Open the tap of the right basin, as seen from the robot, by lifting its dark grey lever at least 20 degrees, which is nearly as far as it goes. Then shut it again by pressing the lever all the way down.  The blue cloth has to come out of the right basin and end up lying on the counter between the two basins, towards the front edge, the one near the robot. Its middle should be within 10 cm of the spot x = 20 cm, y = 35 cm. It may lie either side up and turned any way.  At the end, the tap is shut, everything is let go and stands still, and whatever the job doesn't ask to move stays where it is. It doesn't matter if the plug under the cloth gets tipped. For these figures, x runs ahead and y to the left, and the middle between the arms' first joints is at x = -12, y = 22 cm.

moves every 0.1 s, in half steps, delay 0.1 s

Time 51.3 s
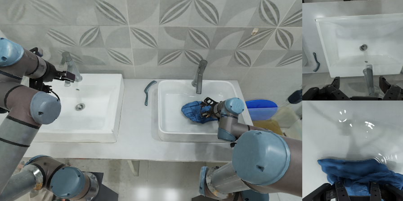C556 R582728379491592538403500476048 L401642374500588547400497505087

R500496500
hold
hold
hold
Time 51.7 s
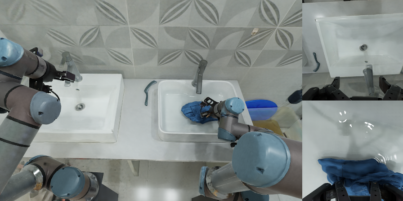C556 R582728379491592538403500476048 L401642374500588547400497505087

hold
hold
hold
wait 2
R500500500500500500514
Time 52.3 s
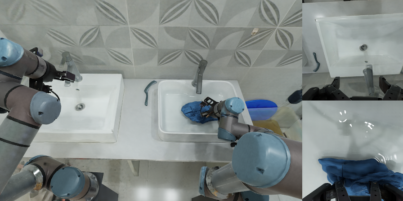C556 R582728379491592538403500476048 L401642374500588547400497505087

R500500500500500500506
R500496500500500500506
R501494498500500500506
R498490496500500500506
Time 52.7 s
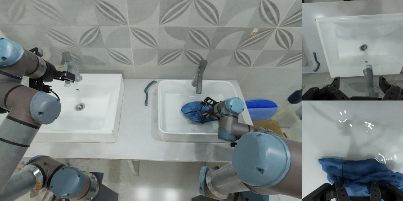C556 R582728379491592538403500476053 L401642374500588547400497505087

R496486492
R494486491
R493490492
R492494494
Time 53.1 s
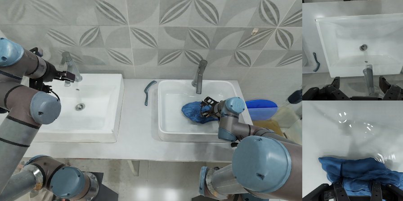C556 R582726378491592538403500476054 L401642374500588547400497505087

R492496494
R492498494
R492500494
R492500494
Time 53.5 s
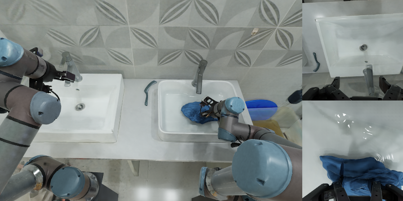C556 R581725378491592538403500476054 L401642374500588547400497505087

R492500494
R492502494
R492502494
R492502494
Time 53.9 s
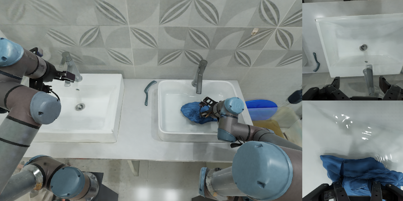C556 R580725378491592538403500476054 L401642374500588547400497505087

R492502494
R494500495
R495500496
hold
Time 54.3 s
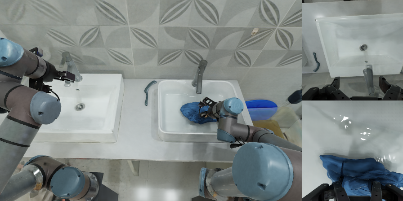C556 R579725377491592538403500476054 L401642374500588547400497505087

hold
hold
hold
hold
hold
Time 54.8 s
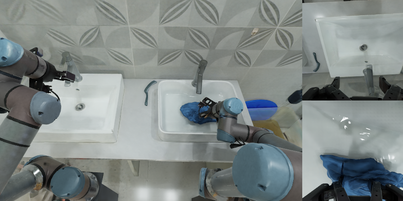C556 R579725377491592538403500476054 L401642374500588547400497505087

hold
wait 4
R504500501
R509498502
R510492500
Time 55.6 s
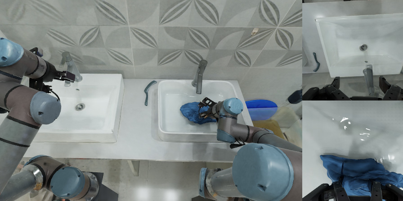C556 R579725377491592538403500476054 L401642374500588547400497505087

R510488497
R505482494
R500478493
R496480492
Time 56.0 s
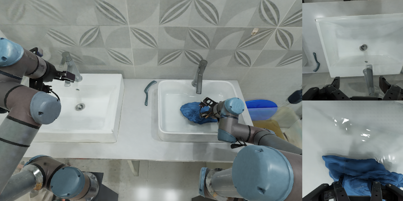C556 R580724376491592538403500476054 L401642374500588547400497505087

R495486494
R492490494
R491494496
R492496497
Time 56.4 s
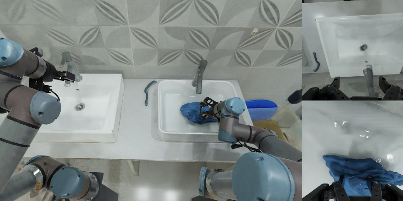C556 R579722375491592538403500476054 L401642374500588547400497505087

R492498497
R492500497
R492500497
R492500497
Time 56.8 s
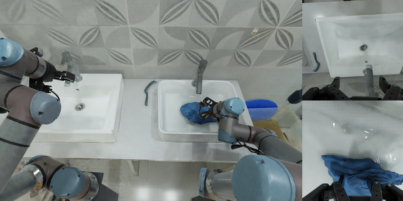C556 R578722375491592538403500476054 L401642374500588547400497505087

R491500498
R493500500
R493500500
R493502500
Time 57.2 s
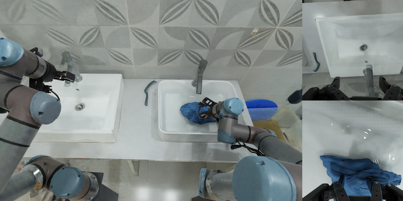C556 R577722374491592538403500476054 L401642374500588547400497505087

R493502500
R493502500
R496502499
hold
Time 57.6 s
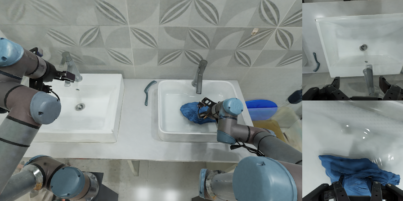C556 R577722374491592538403500476054 L401642374500588547400497505087

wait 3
R502506504
R504512505
R505512506
R504516508
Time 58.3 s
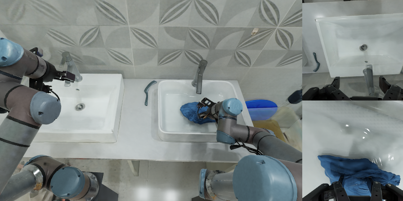C556 R576723375491592538403500476054 L401642374500588547400497505087

R502516507
R501514506
R501514506
R500514507
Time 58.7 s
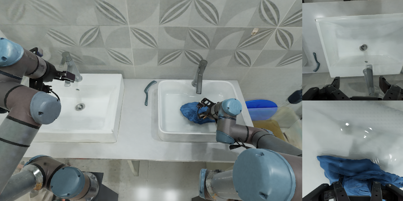C556 R577725375491592538403500476054 L401642374500588547400497505087

R498512506
R498512506
R499510504
R499510504
